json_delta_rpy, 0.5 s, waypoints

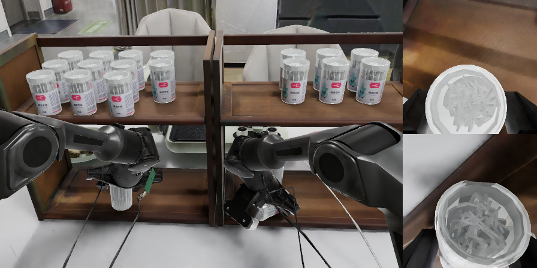R 414 -127 41, 41 -36 -84, 73 68 7, 53. L 409 219 83, 48 41 -77, 33 -90 -27, 54. Camera -249 -31 604, 86 8 -50, 7 -100 -3

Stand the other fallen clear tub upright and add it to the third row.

{"right": {"position": {"x": 0.2, "y": 0.2, "z": 0.0}, "rotation": {"roll": 0.1, "pitch": 0.0, "yaw": 0.0}, "grip": 0.49}, "left": {"position": {"x": 3.4, "y": -5.7, "z": -2.5}, "rotation": {"roll": -1.1, "pitch": -0.3, "yaw": -0.7}, "grip": 0.48}}
